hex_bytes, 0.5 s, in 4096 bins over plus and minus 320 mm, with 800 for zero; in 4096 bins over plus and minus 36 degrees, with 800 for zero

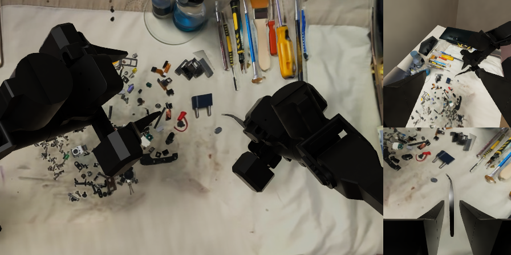R 113 1026 191, -43 85 32, 62 2 78, 23. L -72 758 199, 71 58 40, 49 0 -87, 86. Camera 1062, 0 98 19, 100 0 0

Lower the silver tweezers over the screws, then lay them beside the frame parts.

7F07FE835800800800BC58437FB75D80F8FF804000
